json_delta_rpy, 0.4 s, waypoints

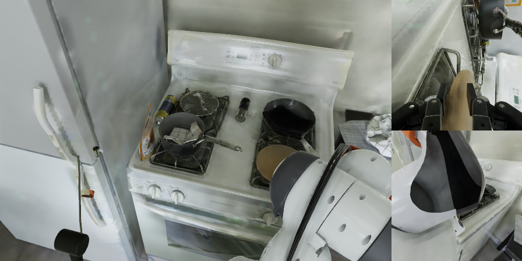R 437 -25 54, 56 76 -33, 25 22 94, 30. Camera -232 122 970, 67 14 -73, 20 -98 0

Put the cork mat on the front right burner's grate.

{"arm": {"position": {"x": -2.9, "y": 3.1, "z": -2.2}, "rotation": {"roll": -0.5, "pitch": 2.6, "yaw": -0.8}}}
